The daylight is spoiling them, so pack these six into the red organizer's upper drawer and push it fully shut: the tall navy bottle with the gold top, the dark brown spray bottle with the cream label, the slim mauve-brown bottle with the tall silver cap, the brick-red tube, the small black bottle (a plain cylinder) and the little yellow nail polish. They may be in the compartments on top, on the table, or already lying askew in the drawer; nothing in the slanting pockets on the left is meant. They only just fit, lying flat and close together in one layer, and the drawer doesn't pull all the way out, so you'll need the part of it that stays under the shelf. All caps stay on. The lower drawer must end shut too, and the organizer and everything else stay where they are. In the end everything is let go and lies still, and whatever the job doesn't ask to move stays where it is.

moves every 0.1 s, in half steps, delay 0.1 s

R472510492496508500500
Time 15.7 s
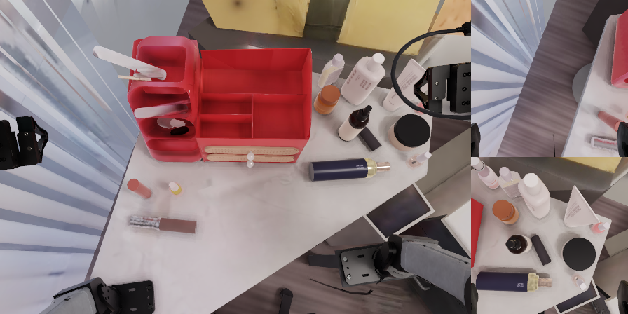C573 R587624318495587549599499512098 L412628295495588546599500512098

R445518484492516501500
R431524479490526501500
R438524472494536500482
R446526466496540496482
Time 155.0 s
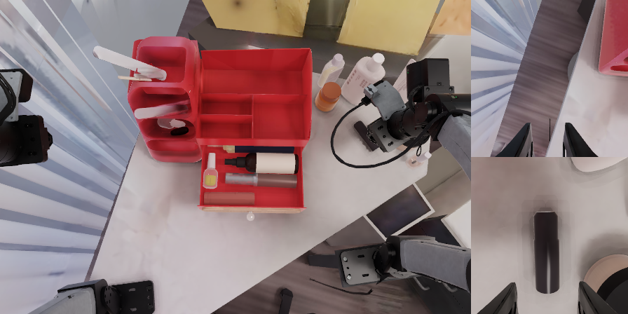C573 R582682319494597524584491553043 L420631296496593538600500510024

R498506496 L474474502514502501500
R498506496 L478474502514502501500
R498506496 L480476503512502501500
R498506496 L482478503510502501500
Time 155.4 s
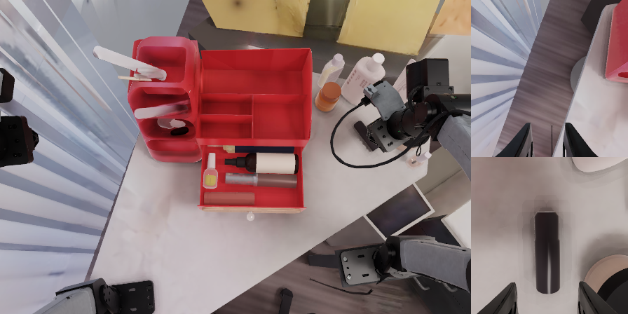C573 R582682319494597524584491553043 L416629296495591541599500512024

R498506496 L482480503510502501500
R498504498 L482478505512502501500
L486478503510502501500
L492482503508504501500
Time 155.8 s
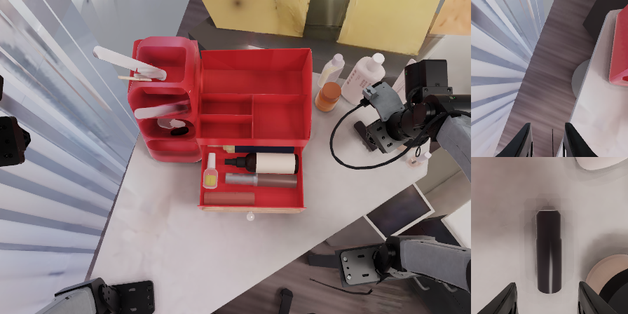C573 R582682319495597524584491554043 L413628296494590543599500513024

L496484504506504500500
L496484504506504500500
L496484504506502500500
L496484504506502500500
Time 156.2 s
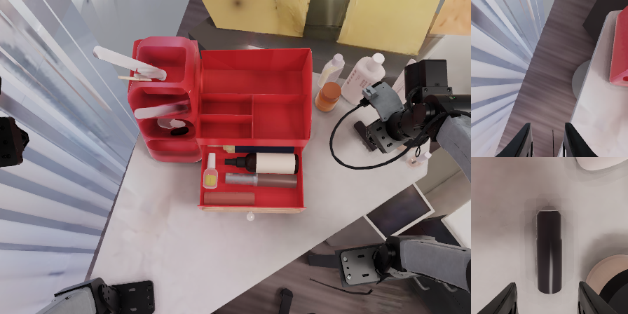C573 R582683319494597524584492554043 L413628296494590544599500513024

L496484504506502500500
L496484504506502500500
L496484504506502500500
L496484504506502500500
L498484504506502500500
L498488504
L498490504
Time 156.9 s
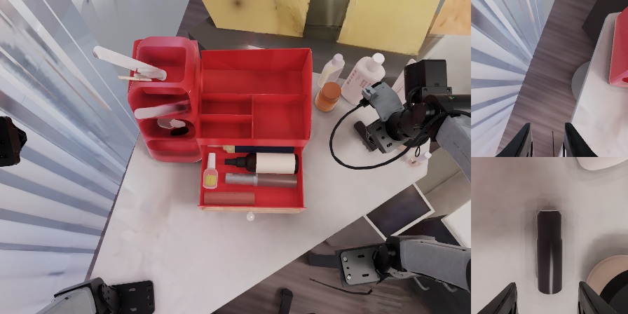C573 R582683319494597524584492554043 L413628296495589545599500512024

L498490504
L500490504
L498492504
L498492504
L500492504
L498492504
L498492504
L498492504
L500492502
L498492502
L498494502
L500494502
L500494502
L500494502
R502518504 L500494502
R501536510 L500494502
R502532504 L500494502
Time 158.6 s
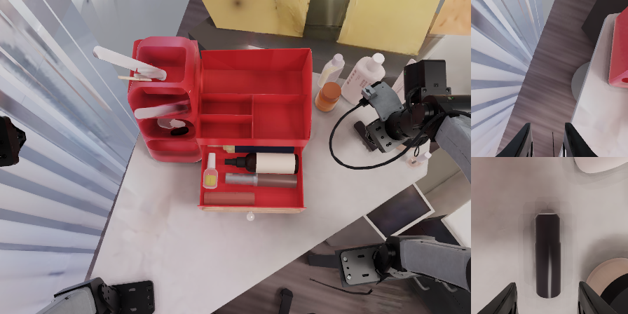C573 R581685320494597525583491554043 L413627296495589545599500512024

R502532500 L500494502
R502528506 L500496502
R502530506
R502520500
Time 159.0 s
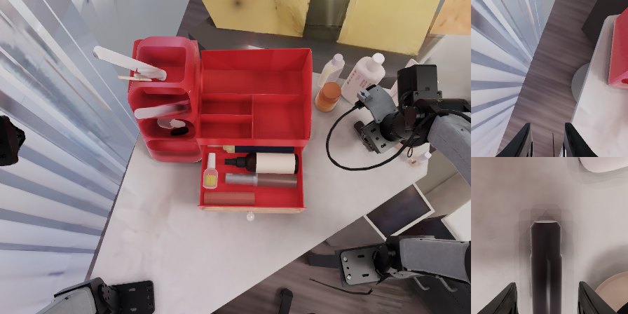C573 R582691321495597524583491554043 L413627296495589546599500512024

R502516502
R502514504
R502518502
R500518500
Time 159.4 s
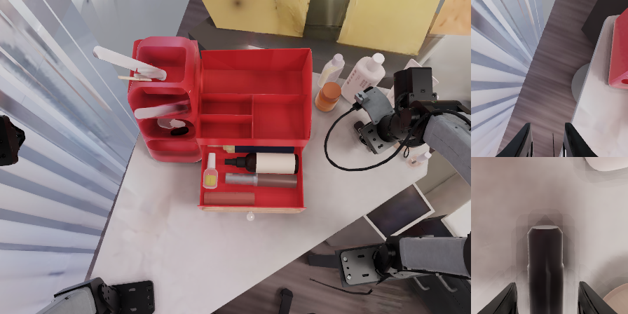C573 R582694322495597524583491554043 L413627296495589546599500512024

R500516502
R500516504
R500510502
R500504500
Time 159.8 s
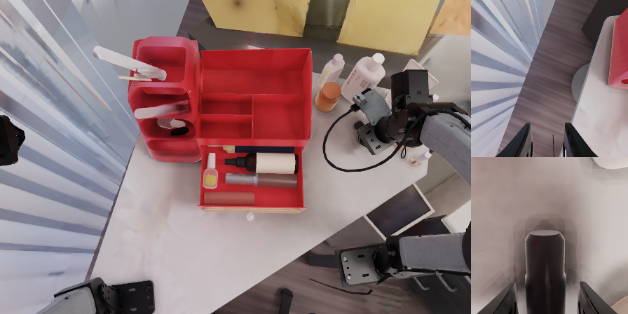C573 R582696322495597524583491555043 L413627296495589546599500512024

hold
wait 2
R500500500500500500495
R500500500500500500495
R500500500500500500490
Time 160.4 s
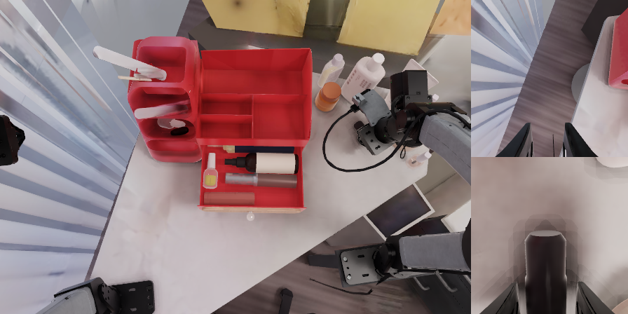C573 R582696322495597524583491555039 L413627296495589546599500512024

R500500500500500500490
R500500500500500500490
R500500500500500500490
R500500500500500500490
